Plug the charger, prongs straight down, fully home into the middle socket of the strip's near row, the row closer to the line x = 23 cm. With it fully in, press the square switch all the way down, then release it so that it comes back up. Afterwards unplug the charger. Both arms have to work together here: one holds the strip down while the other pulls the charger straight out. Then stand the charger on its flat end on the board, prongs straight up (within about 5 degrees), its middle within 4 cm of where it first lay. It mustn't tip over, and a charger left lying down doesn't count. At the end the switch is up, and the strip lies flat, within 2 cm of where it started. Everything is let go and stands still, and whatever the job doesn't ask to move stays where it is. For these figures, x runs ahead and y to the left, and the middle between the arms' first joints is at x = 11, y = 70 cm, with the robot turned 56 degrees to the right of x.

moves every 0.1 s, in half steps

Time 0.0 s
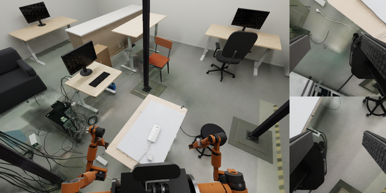C547 R599788368496597523600502505071e623769309 L402793369498600498600502506072e401764315

R484504501499510510500 L520510497502502498500
R468508502497520520500 L530516496504502498500
R446512505492534536500 L558528493508504496500
R429516508489546547500 L581538491510508497500
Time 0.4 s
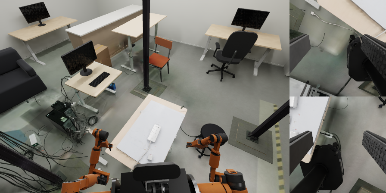C547 R591789369481596522596523483071e614772307 L413799369501600503600498502072e406768310

R417518509483552553500 L591546485510510497500
R411520509475554557500 L597548488512508495500
R409520507469550554500 L599548488512508495500
R409518507467548554500e415502487 L601548488512508495500
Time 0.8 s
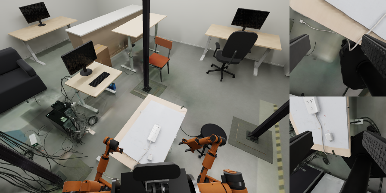C547 R572793372451585518564549441071e594774304 L436809366507599512600494494072e416774298

R409516509461546554500e420496493 L601550486512510495500
R411518509457542554500 L599550486512510497500
R411518507453538551500 L599550488512508497500
R411516507447536551500 L599550490514508497500e500512458
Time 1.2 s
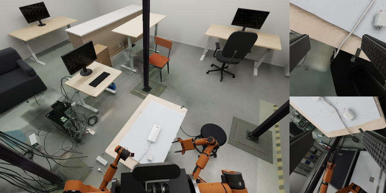C547 R554797374425565512519539410071e579772303 L461819364513597522599490487072e423778286

R411514509443532551500 L599550488514510497500e492510467
R411516509441526549500 L595552488514510497500
R419514509445518543500 L595552492514508497500
R430510506452514535500e493494512 L597550488512510499500
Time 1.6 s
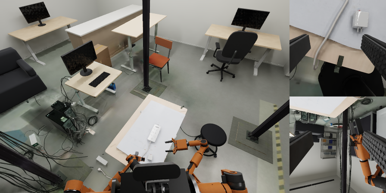C547 R536800376408539506493498400071e570768308 L484830361518593531597489478072e425779278

R452506503467508524500e504500502 L595552492512508499500e517500485
R470506502479502515500 L590556497514508497500e519500489
R484504499490500507500 L562562508510506499500
R494500498 L537566516504502500500
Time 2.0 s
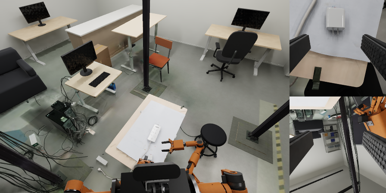C547 R530801377405530503491483402071e571768308 L503843360522590536595488472072e430779276

L517550519
Re513508489 L503534518
Re513508489 L495518510
L490506505
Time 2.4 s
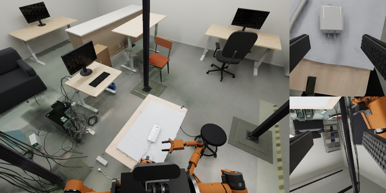C547 R530801377405530503491483402071e572768308 L506849362522590537595488471072e432778278

L490502503
L490502503
L490502503
L490502503
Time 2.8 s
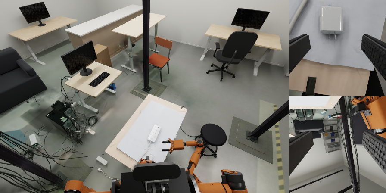C547 R530801377405530503491483402071e572768308 L506849363522590537595488471072e432778278

L492502502
L496500500
L498500500
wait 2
L499514514502500502500
L500528526
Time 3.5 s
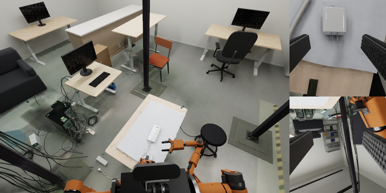C547 R530801377405530503491483402071e572768308 L505852365521590537595490472072e432778279

L504534526
L507536524
L507532518
L507530514
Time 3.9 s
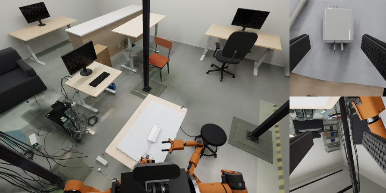C547 R530801377405530503491483402071e572768308 L506859369521590538595490472072e433777284

L506516508500500500460e495498520
L502502502500500500460e491500512
L500498500500500500460
L500500500500500500460
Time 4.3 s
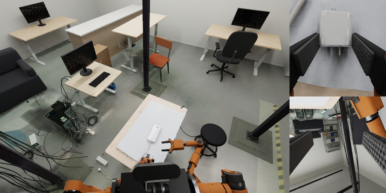C547 R530801377405530503491483402071e572768308 L507860371521590538595489472047e433776286

L500502500500500500460
L500500500500500500460
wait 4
L498476498
L498454496
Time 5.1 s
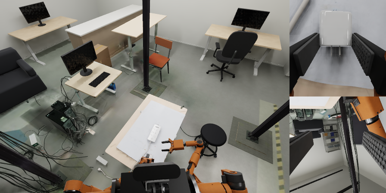C547 R530801377405530503491483402071e572768308 L506856371521590538596489473047e431776286

L504434498505518490490
L512418501507534478490
L516422507514548467490
L523424511522560459490
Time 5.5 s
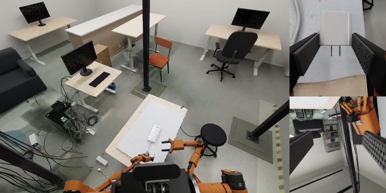C547 R530801377405530503491483402071e572768308 L511840371550580535579476443047e413777290

L519426513529558458490e365480544
L519424517533556454490e374460565
L519426515535552452490
L517422519539546450490
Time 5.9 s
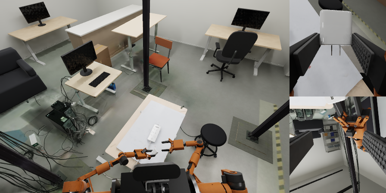C547 R530801377405530503491483402071e572768308 L516825372583550523539476411047e389769304

L513424525541540450490
L518410531548538441490
L524400527546534439490e604538472
L529388524542528436490e601528484
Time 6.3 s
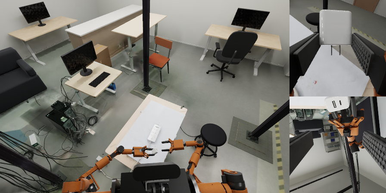C547 R530801377405530503491483402071e572768308 L517820374594533511516488402047e393768307

L527400516529516448490e575516492
L518432509514504467490e540508496
L506482502498500492490
hold
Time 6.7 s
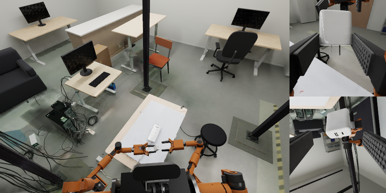C547 R530801377405530503491483402071e572768308 L520810376599514510511495401047e402770306

hold
hold
hold
R484512497500504500500
R464522496498508500500
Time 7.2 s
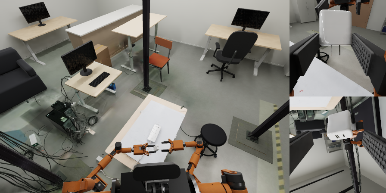C547 R528803377405530505489483402071e571769306 L520810376598514510511495401047e402770306

R460520496
R462514500e495504484
R478508501500500502460e505506490
R496502498502500500460
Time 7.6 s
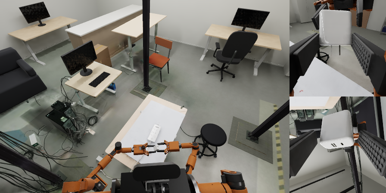C547 R521805376405529506489482402056e568769303 L520810376599514510510495401047e402770306

R502500500500500500460
R500500500500500500460
R500500500500500500460
R500500498500500500460
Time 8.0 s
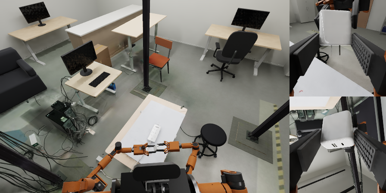C547 R521805376405530506488482402049e568769302 L520810376599514509510495401047e402770306

hold
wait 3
L500500500500500500526
L498500500500500500526
R516498503 L488498499500500500524
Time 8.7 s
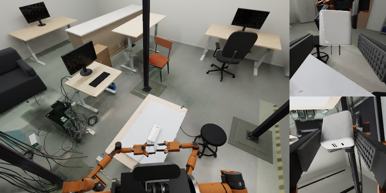C547 R522805376405530506488482402049e569769303 L519810376599514509510495401067e401770306

R532494506500502498490 L478496497502500500508
R521512543497512484490e516506501 L470500500500498502500
R506532576494522474490e504502502 L464504504498496504500
R500542594496528468490 L471522522493486514500
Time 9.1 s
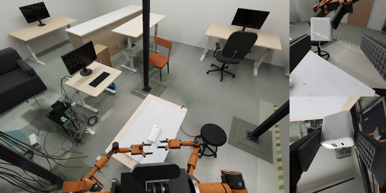C547 R527810388412544517473482405049e570770303 L513810378598517512514493401071e395770305

R496548604494532466490 L482540541488476525500
R494546606496532466490 L487548549490472529500
R494546606496534466490e481488515 L485552555490468531500e469482522
R494546608496536466490e487490519 L485552555490468531460e493492516
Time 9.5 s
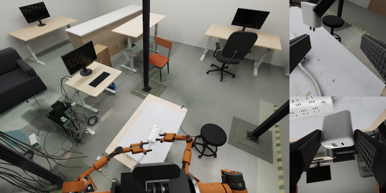C547 R526821411433566535445488417049e564766307 L510821388587540530538486408066e390768306

R496548606498534466490 L487550557494468532460
R496548596500526474490 L488550561494466532460
R493548586501520480490 L488554563494462534460e636550436
R498542562501512488490e524490541 L489552555492464530477e639534448
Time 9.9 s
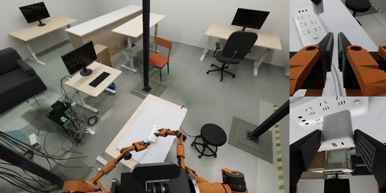C547 R524832430453576545429498429049e562761315 L507832400566560546562492422003e407774299

R498532538e538498534 L495542544493470524494
R505524522 L496532536495474518500
R501514514 L498522530497480514500
R499510510 L497518518497488510500e527494510
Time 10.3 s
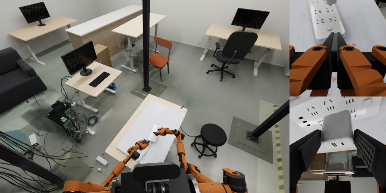C547 R524837435454577545429499429049e567761321 L506839407548569554576498435000e427774295

R500508508 L499510512500492506500e503494516
R502504504e514504503 L498506508
Re512506499
hold
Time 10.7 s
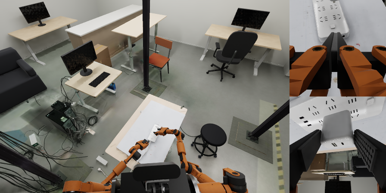C547 R524837436454577545429499429049e569761322 L505841409545571555578499437000e427774297

hold
hold
R504514500500498500490
R510528501500496502490
R508524504
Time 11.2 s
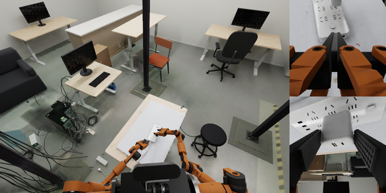C547 R525841436453577544431499428049e571761323 L505841409545571555578499437000e427774297

R503514512
R499508510
R500506508
R500504504
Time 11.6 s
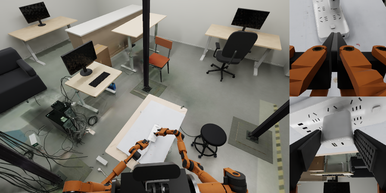C547 R525843437453576544431499428049e572760326 L505841409545571555578499437000e427774297

hold
hold
hold
R502502504
R502504506
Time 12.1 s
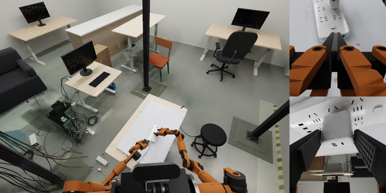C547 R525844438453576544431499428049e573759327 L505841409545571555578499437000e427774297

R502502506
R500502506
R502506504
R502506502
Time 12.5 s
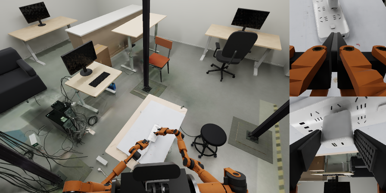C547 R525844439453576544431499428049e573758328 L505841409545571555578499437000e427774297

R502508502
R500510502
R500504500
R502500498
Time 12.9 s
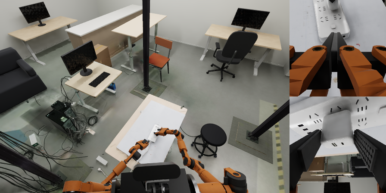C547 R525845439453576544431499428049e574758329 L505841409545571555578499437000e428774297

R502500500
hold
hold
R500508500 L519510525
R500514500 L537522552
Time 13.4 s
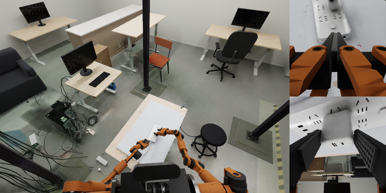C547 R525846439453576544431499428049e574758329 L508843412545571554577500436000e430771301

R502512500 L546524567
R502512498 L550526573e546430607
R502512498 L531522548e525446582
R502510496 L509516523
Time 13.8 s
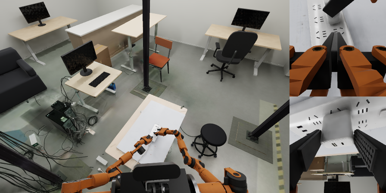C547 R525847440452575545431499428049e575757331 L515848423545570555578500437000e438761317

R502506496 L504510506
hold
hold
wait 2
R502500500 L498510508
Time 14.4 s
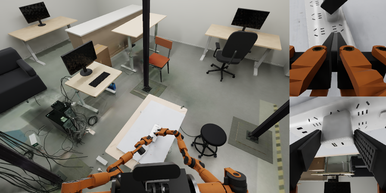C547 R525848440452576545430499428049e575757330 L515850423545571554577500436000e439760318

R502498502 L495520516
L496516508
L498506500
L498506498e489498509
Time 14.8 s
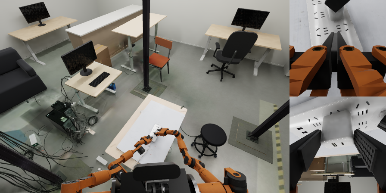C547 R525848440452576545430499428049e575757330 L515852425545570555578499437000e441757322

L498506498e487496511
L498504498
hold
hold
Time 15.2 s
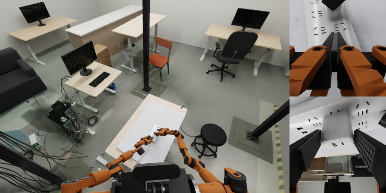C547 R525848440452576545430499428049e575757331 L516853425546570555577499437000e440757322

hold
L498504498
L498506498
hold
hold
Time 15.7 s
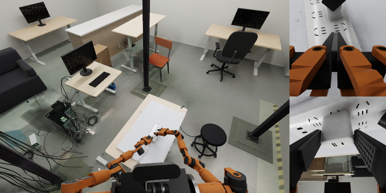C547 R525848440452576545430499428049e575757331 L516853425546570555577500436000e439757322

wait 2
L498488496
L496476494
L493492488
L491508483
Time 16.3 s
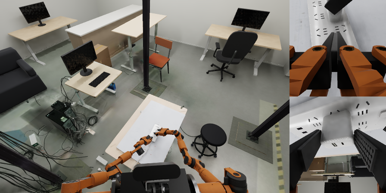C547 R525848440452576545430499428049e575757331 L514851423546570555578499437000e435760320

L493512488e484504501
L496510494e487496509
L496508498
L498506498
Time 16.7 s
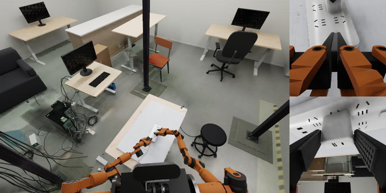C547 R525848440452576545430499428049e575757331 L513853421545570555577499437000e433761320

hold
hold
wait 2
R498494502 L500504498
R496488504498498500490 L496508496
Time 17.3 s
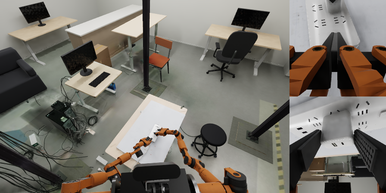C547 R525848440453576544430499428049e575757331 L513853422546570555577500436000e433761320

R496488506496494502490 L496508496
R496486508496494502490 L498508496
R496482506 L498504498e494496508
R496484502 Le491496510
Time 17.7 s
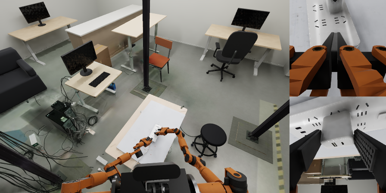C547 R526847439452578541434498425049e577755334 L514853422546569555577499437000e433761320

R498482502 L496500502
R498480504 L500498502
R496486504
R494494502 L496502500
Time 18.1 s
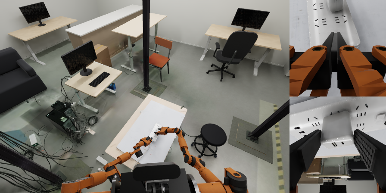C547 R527845440453578541435500424049e576756333 L514852422547569556577499436000e433760321

R496494502498502506490 L496504498
R496494502 L498504498
R496494502 L496504498
R496494502 L496504498
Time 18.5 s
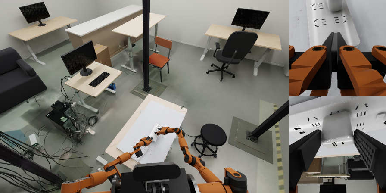C547 R527845440452578540435499424049e576756333 L515852422547569556577499436000e432760321

R496496502 L496504498
R498498502 L496506498
L496504498
R498496500 L496506498
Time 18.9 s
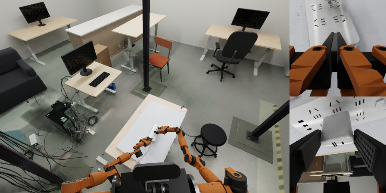C547 R525842441450576541432495427049e576755334 L513853422546570555577499437000e432760321

R502504498502496496490
R502504498
hold
hold
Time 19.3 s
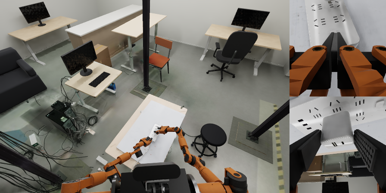C547 R525842441450577541433496426049e576755333 L514853422546570555577500436000e432761321

hold
R500480500 L493482490
R500458500 L485464481
R501442480508492504490 L480446463492500492540
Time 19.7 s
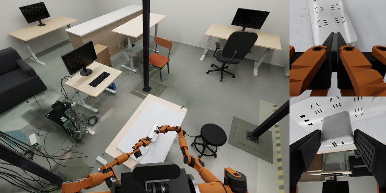C547 R526835441449576542434497425049e575758329 L511848418547570554578497437004e424763318

R502432462516484509490 L481428449485498481540
R504442426529474520490 L496424434468492462540e415518473
R504448400542466529490 L512420425453488445540e425512474
R508456390546468531490 L519422419443488443532
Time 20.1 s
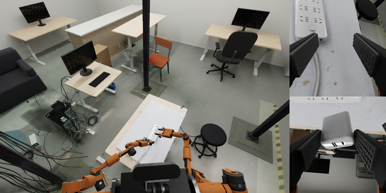C547 R525822424429554545453511413049e575768310 L513831403566565539573456448059e406766315

R511458388548470529490e540546398 L521418421441492444520
R510454390550474529490e537534408 L519416423437494448507
R512454391552476529490 L518416425433496452500e479500491
R512452391554482531490 L520414425430500458500e503506488
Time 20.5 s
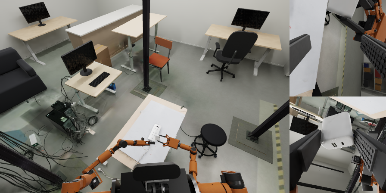C547 R527811400412517544466541415049e582775293 L516812387586549514550415485071e396764316

R512450393554486531490 L523414419428502462500
R512452393554488531490 L520422429434504470500
R512450393556492533490 L517432441441508475500
R512454405548496529490 L512450459461508484500
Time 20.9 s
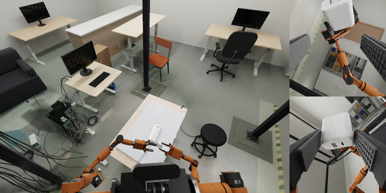C547 R529800377409478536459565436049e585777286 L520798372595530491531409526071e398764316

R511460416543498527490 L508468472475504490500
R507474442529500520490 L503486486488502495500
R506484466515502513490 L500496496
R503492484508500506490
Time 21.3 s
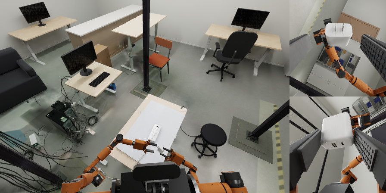C547 R531796365413461530451571450049e587777286 L521795370596526487529410533071e398763317

R500498496
hold
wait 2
L520500499502498502500
L538500498504498504500
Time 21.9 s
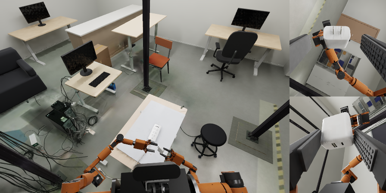C547 R531795365413460530450571450049e587777287 L523794370596527489529410533071e399763317

L540502498
L536506498
L520504499500498500460
L504500500500498500460
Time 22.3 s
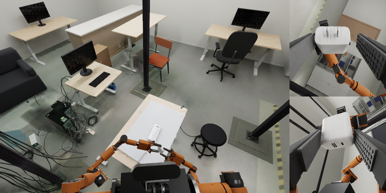C547 R531795365413460530450571450049e587777287 L529795370595528489530410532054e403764318

L500500500500500500460
L500500500500500500460
L500498500500500500460
L500500500500500500460
